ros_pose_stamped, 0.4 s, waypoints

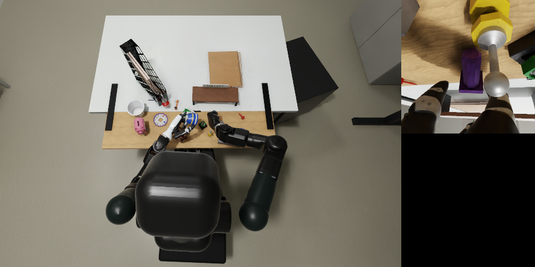R 491 -120 34, 63 -19 -75, 24 97 -5, 45, tips 9 38 211, 15 96 203, -3 55 138, -25 64 135, -47 75 136. L 432 5 163, 19 -91 38, 98 15 -14, 61, tips 5 34 182, 15 144 186, 25 88 133, 47 96 126, 69 107 120. Camera 31 -35 1120, 32 0 -95, 4 -100 1
right_pose: {position: {x: 0.4908, y: -0.1197, z: 0.0344}, orientation: {x: 0.104, y: 0.930, z: -0.063, w: 0.347}}
right_gripper: {position: 0.0454}
right_thumb: {thumb_x: 0.0094, thumb_y: 0.0378, thumb_z: 0.2109}
right_index: {index_x: 0.0147, index_y: 0.0963, index_z: 0.2034}
right_middle: {middle_x: -0.0025, middle_y: 0.0546, middle_z: 0.1377}
right_ring: {ring_x: -0.0253, ring_y: 0.0636, ring_z: 0.1353}
right_little: {little_x: -0.0473, little_y: 0.0750, little_z: 0.1355}
left_pose: {position: {x: 0.4319, y: 0.0051, z: 0.1628}, orientation: {x: 0.319, y: 0.458, z: -0.570, w: 0.603}}
left_gripper: {position: 0.0610}
left_thumb: {thumb_x: 0.0045, thumb_y: 0.0342, thumb_z: 0.1817}
left_index: {index_x: 0.0147, index_y: 0.1443, index_z: 0.1855}
left_middle: {middle_x: 0.0252, middle_y: 0.0883, middle_z: 0.1333}
left_ring: {ring_x: 0.0470, ring_y: 0.0956, ring_z: 0.1261}
left_little: {little_x: 0.0688, little_y: 0.1065, little_z: 0.1203}

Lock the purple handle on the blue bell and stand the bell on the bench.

right_pose: {position: {x: 0.4926, y: -0.1181, z: 0.0231}, orientation: {x: 0.100, y: 0.932, z: -0.059, w: 0.345}}
right_gripper: {position: 0.0439}
left_gripper: {position: 0.0150}
left_thumb: {thumb_x: 0.0045, thumb_y: 0.0340, thumb_z: 0.1816}
